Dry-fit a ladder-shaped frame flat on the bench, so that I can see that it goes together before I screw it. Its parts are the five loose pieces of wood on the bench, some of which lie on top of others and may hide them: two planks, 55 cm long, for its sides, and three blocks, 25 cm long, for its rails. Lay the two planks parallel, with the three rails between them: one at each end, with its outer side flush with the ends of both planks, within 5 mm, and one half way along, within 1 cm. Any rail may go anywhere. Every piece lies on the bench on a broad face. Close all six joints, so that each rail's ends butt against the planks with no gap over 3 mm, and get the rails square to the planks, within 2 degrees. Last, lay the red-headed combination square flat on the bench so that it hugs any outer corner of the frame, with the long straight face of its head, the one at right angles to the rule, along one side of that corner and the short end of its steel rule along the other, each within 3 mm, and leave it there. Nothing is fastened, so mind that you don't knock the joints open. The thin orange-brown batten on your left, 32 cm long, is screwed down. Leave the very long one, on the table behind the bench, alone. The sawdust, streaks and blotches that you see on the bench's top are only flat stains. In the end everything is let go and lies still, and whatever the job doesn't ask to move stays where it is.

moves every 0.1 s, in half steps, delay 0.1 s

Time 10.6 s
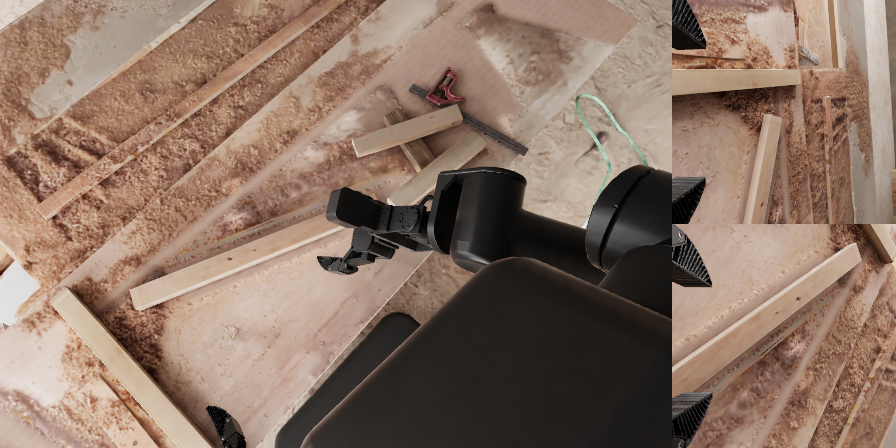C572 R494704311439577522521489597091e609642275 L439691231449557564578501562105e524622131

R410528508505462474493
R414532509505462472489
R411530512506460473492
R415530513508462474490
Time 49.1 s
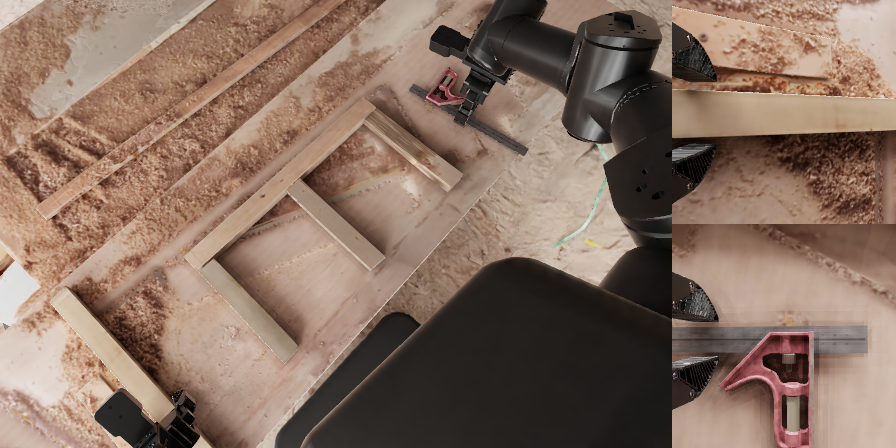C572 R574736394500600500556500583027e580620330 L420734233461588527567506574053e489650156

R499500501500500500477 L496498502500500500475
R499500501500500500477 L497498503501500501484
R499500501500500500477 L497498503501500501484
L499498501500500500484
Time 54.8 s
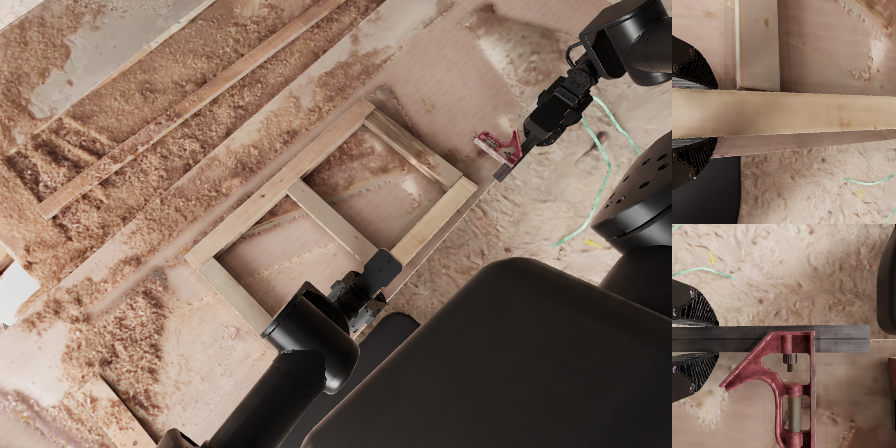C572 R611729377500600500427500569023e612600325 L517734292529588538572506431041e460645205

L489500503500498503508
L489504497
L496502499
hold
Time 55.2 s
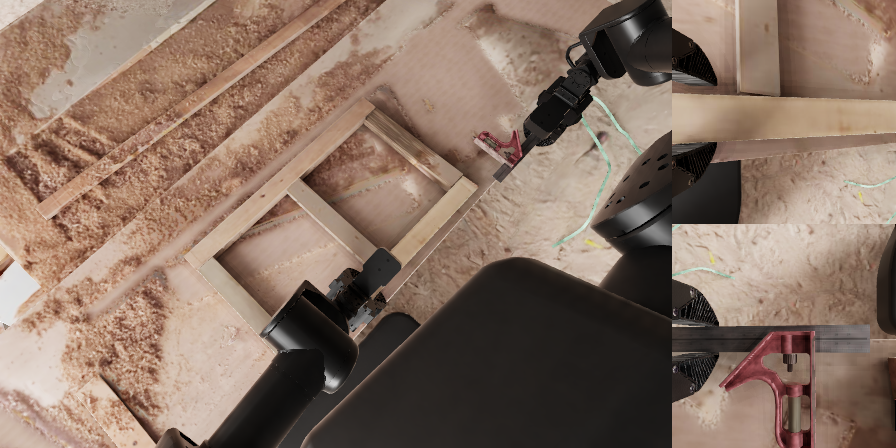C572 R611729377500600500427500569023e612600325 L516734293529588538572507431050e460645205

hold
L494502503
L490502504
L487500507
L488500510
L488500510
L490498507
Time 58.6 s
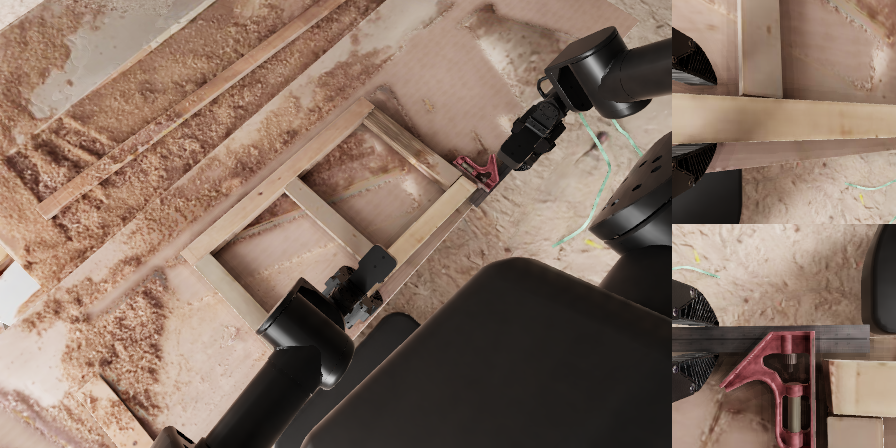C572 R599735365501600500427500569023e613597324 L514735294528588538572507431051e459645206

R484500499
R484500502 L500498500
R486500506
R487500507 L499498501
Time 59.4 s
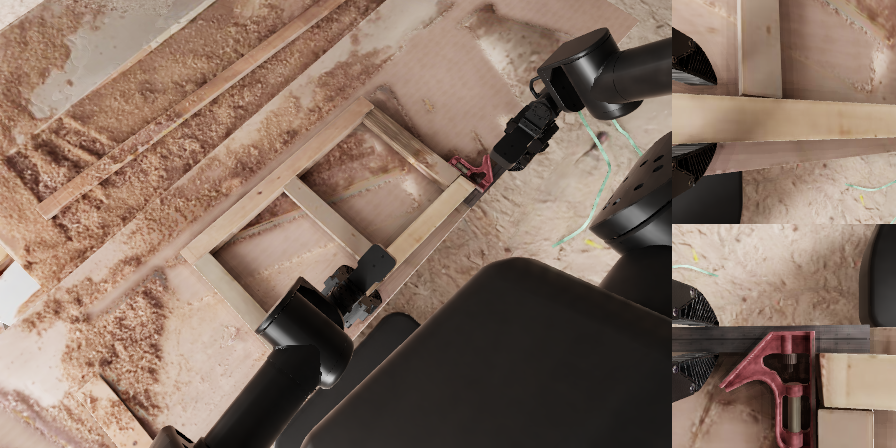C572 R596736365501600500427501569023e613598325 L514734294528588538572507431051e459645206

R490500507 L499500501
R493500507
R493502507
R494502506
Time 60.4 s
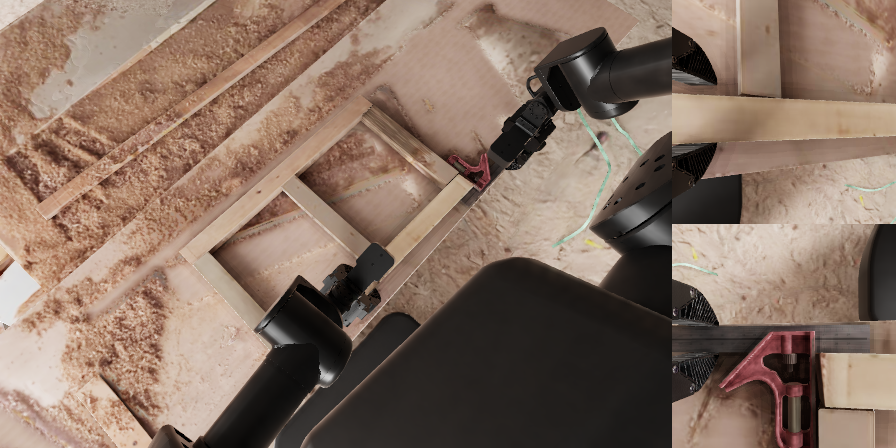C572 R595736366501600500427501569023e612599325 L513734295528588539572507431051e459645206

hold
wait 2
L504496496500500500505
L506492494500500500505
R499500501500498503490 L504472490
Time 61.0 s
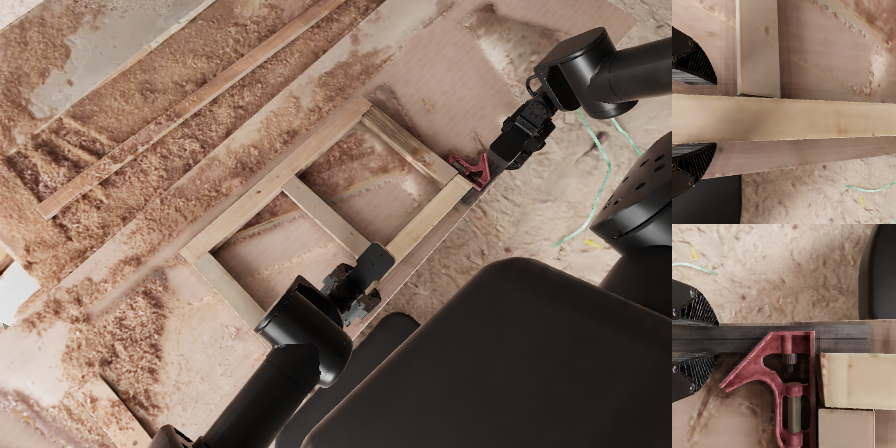C572 R595736366501600500427501569023e612599325 L513734295528588539572507431053e459644206

R497498500 L501456487
L483432481500492497500
R499500499 L465418470500482497500
L442440459500466497508
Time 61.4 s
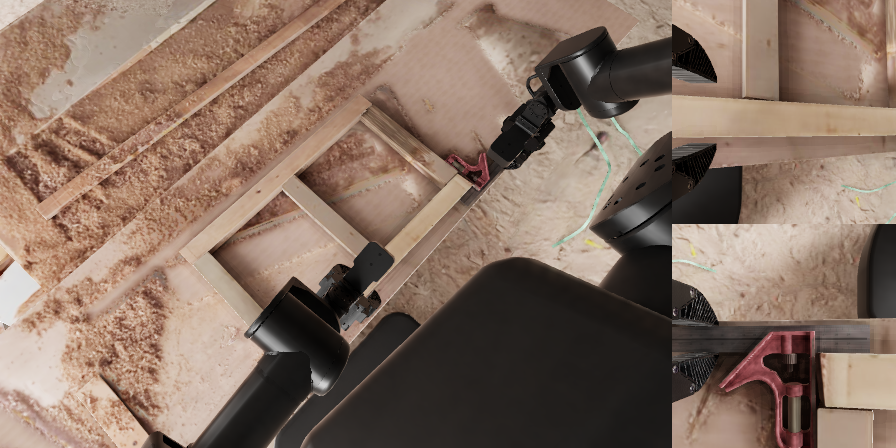C572 R594736366500600500427500568023e612599325 L510723292526588539575507435055e456644201

L437466453500456494508
L431484445497452494511
L432484446498450493508
L432484449498450493510
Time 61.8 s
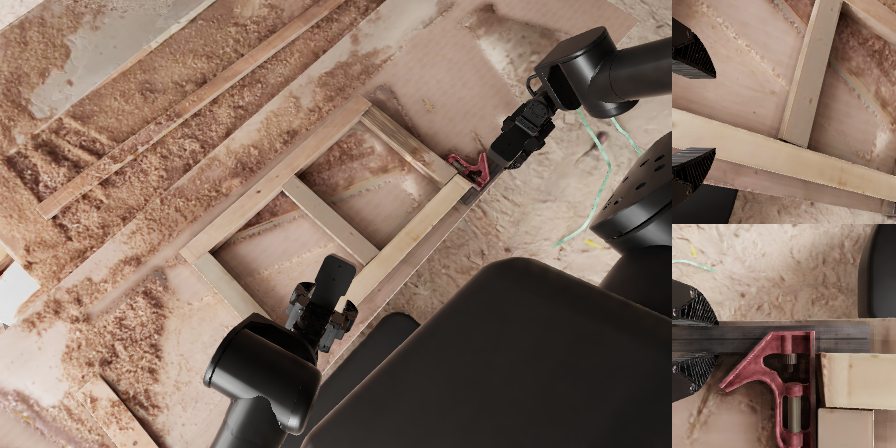C572 R594736366500600500427500568023e612599325 L495716283514588546592506461064e459648185

L429486447497450494507
L429484449498450493510
L431484448498450493507
L431484451498452496509
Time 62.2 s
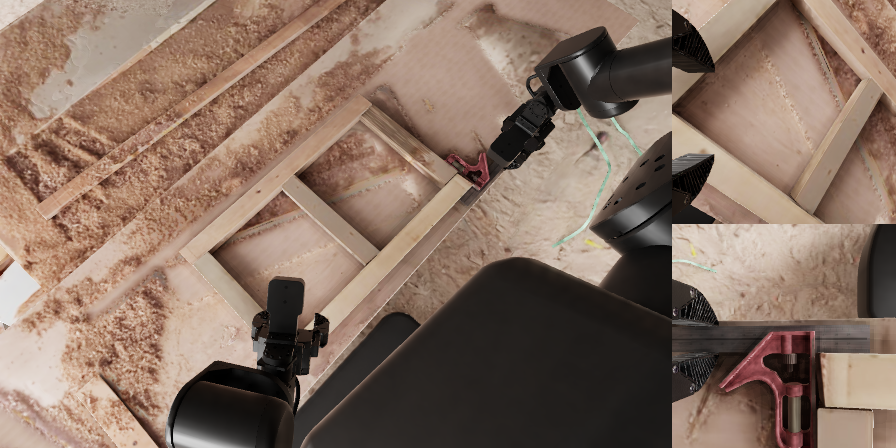C572 R594736366500600500427500568023e612599325 L479712274499588548600503497075e471651171

L435484452500454494507e560502466
L452488463500466494507e539500476
L461494471500476497500
L487496488500488497500
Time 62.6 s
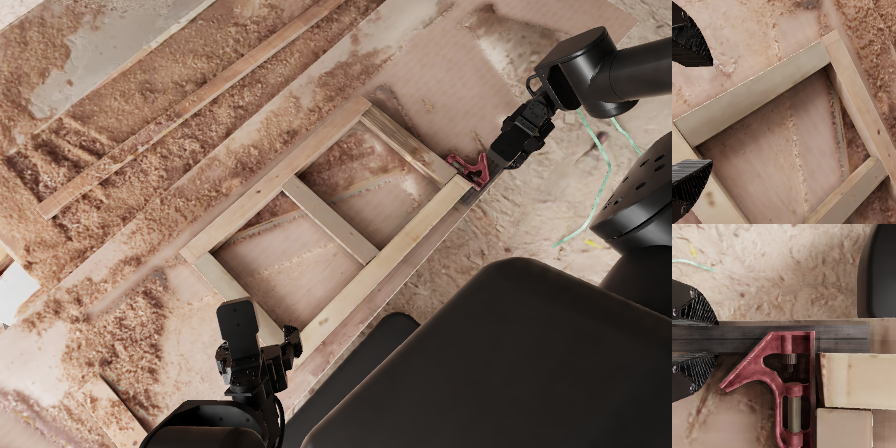C572 R594736366499600500427500568023e612599325 L466709265488588546597501525083e482652165

L501500496
L506500500
L504500498
L504500498
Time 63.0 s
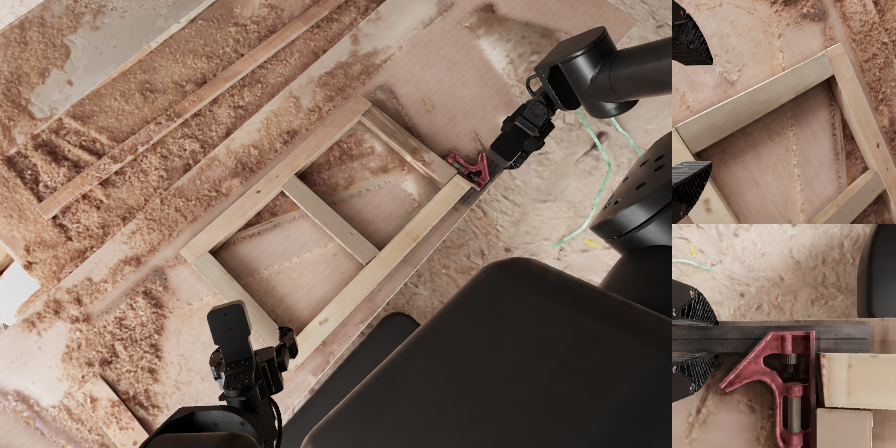C572 R594736366499600500427500568023e612599325 L465709264487588545596500528085e484652164

L504500498
L504500498
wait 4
R500500500500500500514
R500500500500500500513
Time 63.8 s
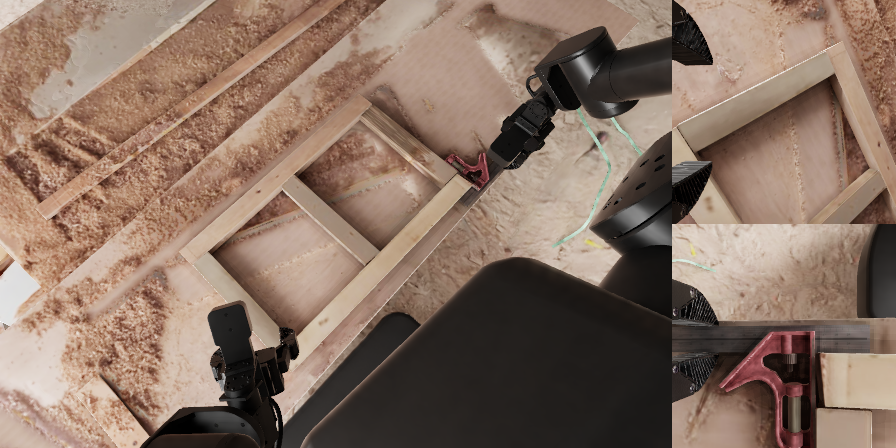C572 R594736366499600500427499568024e612599325 L465709264487588545596500528085e484652164

R501500499500500500511
R504500501499500499505
R506502500
R504502504
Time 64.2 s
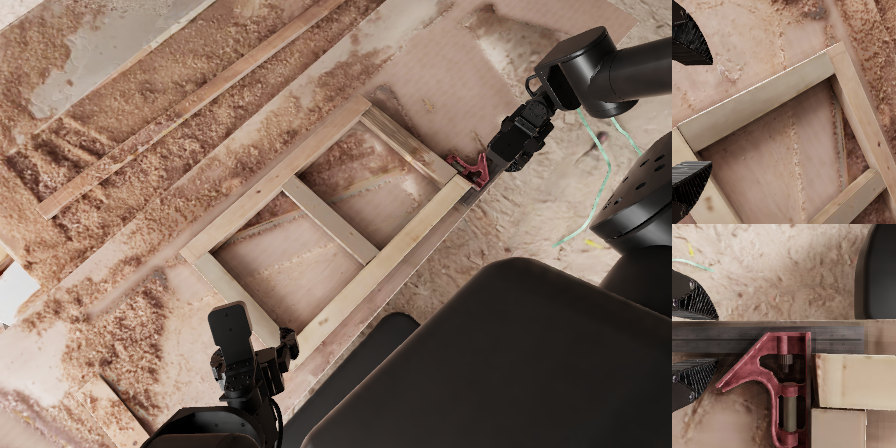C572 R593736365499600499426500568035e612599325 L465709264487588545596500528085e484652164

R504500504
R503500503
hold
hold
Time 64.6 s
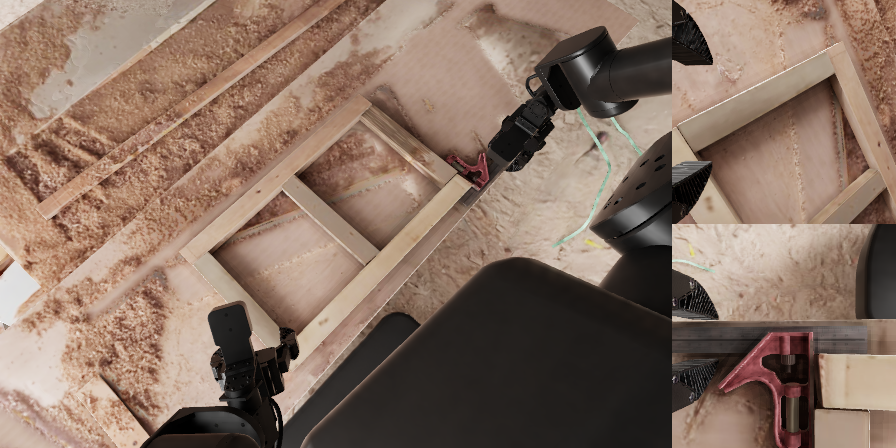C572 R594736366499600499427500568035e613598325 L465709264487588545596500528085e484652164

R501476501
R500454500
R497422500
R491402495
R493414499
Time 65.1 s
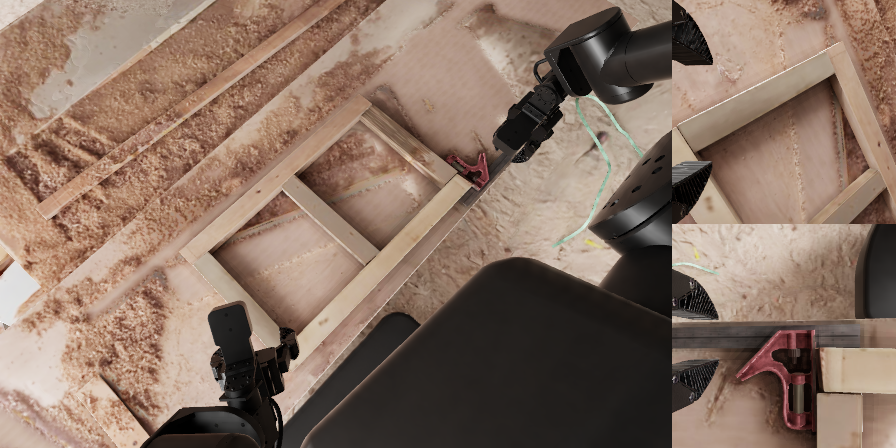C572 R594724367500600500427500568035e614589325 L465709264487588545596500528085e484652164

R493436496
R496470490
R497492492
R497502489
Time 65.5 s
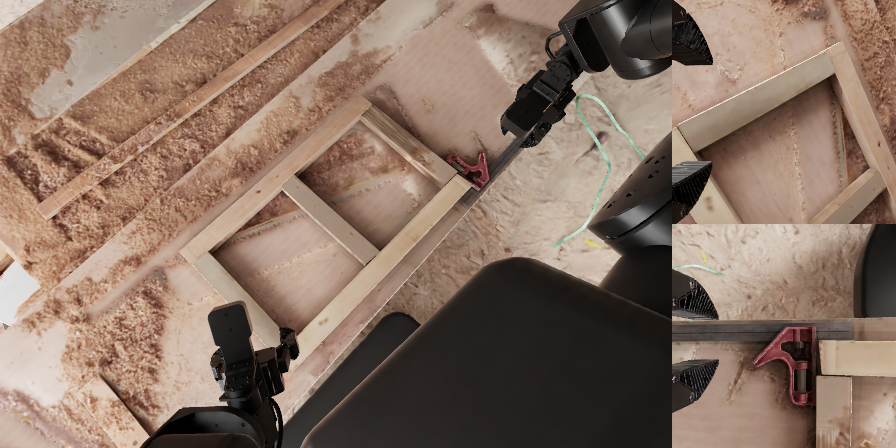C572 R593713368500600500427500568035e615578326 L465709264487588545596500528085e484652164

R498502490
R498502490
R498502490
R498500493
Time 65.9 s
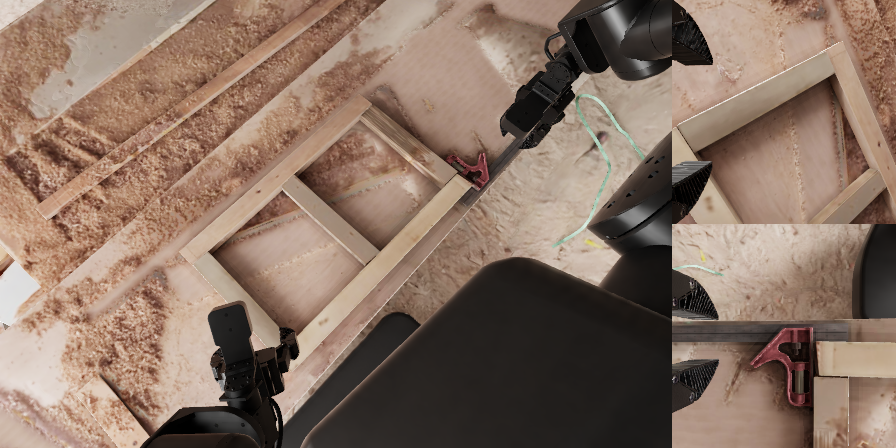C572 R593713367500600500427500568035e615578326 L465709264487588545596500528085e484652164

hold
hold
hold
hold
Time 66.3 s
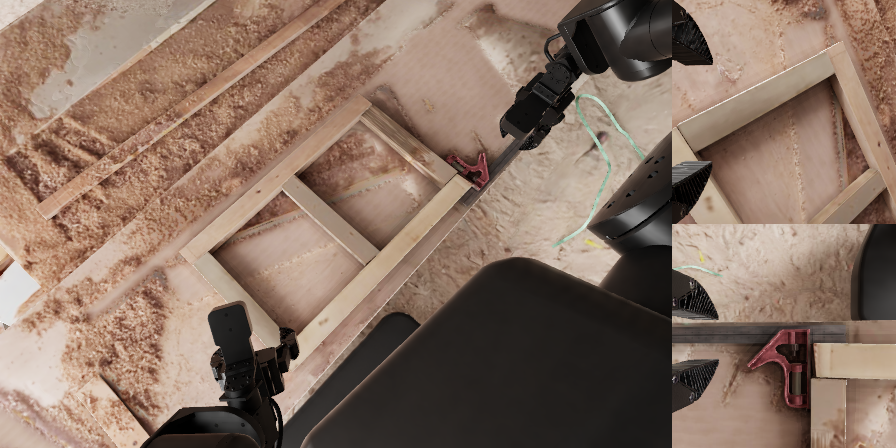C572 R593713367499600499427500568035e615578326 L465709264487588545596500528085e484652164

hold
hold
hold
hold
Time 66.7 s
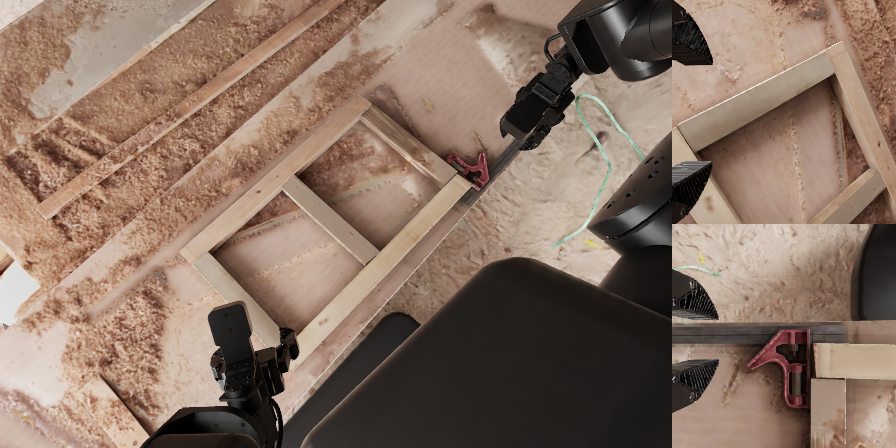C572 R593713367500600499427500568035e615578326 L465709264487588545596500528085e484652164

hold
hold
hold
hold
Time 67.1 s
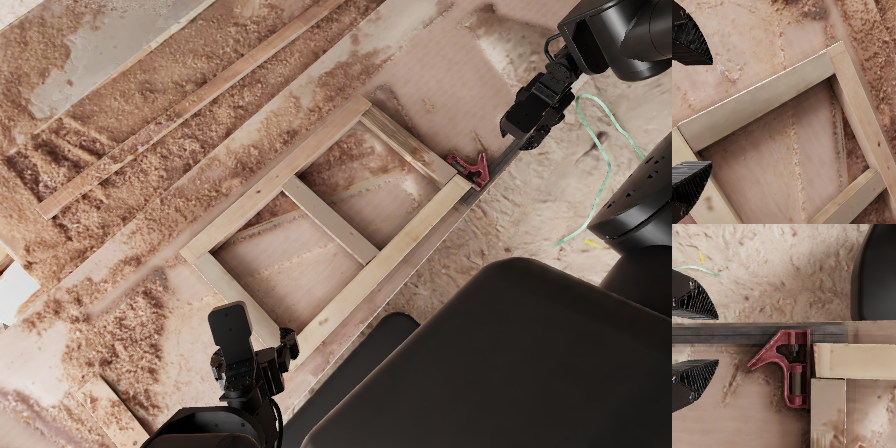C572 R593713367500600499427500568035e615578326 L465709264487588545596500528085e484652164

hold
hold
hold
hold
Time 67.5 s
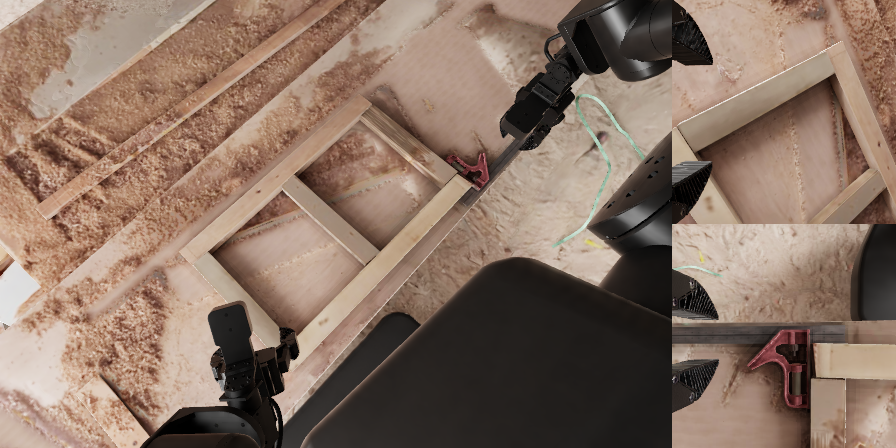C572 R593713367500600499427500568035e615578326 L465709264487588545596500528085e484652164

done
